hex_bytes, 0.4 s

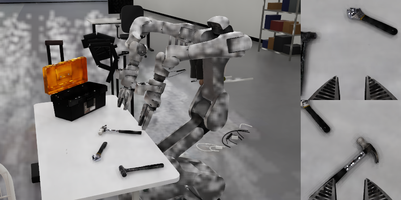R -158 673 1738, -26 94 -22, -66 0 75, 47. L -39 672 1477, -32 94 -11, -34 0 94, 44. Base. Camera 824, 0 34 94, 100 0 0

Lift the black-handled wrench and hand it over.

8008008008008008009A68008008008008008009F590482B819
